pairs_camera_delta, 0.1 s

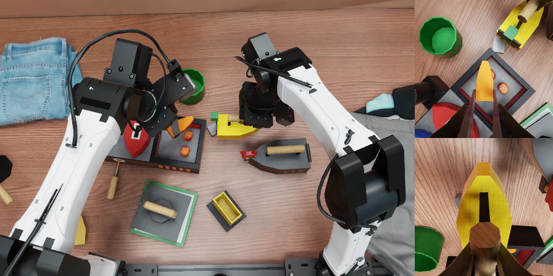R 89 -48 843, -26 34 90, -1 93 -36, 17. L -81 -56 743, 35 1 94, 58 78 -22, 23. Camera 893, 0 -34 -94

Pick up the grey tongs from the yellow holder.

R: position x=+0 y=+0 z=+0 grip=-17 | L: position x=+9 y=-2 z=+2 rotation rx=+0.1 ry=+6.8 rz=+13.4 grip=-11
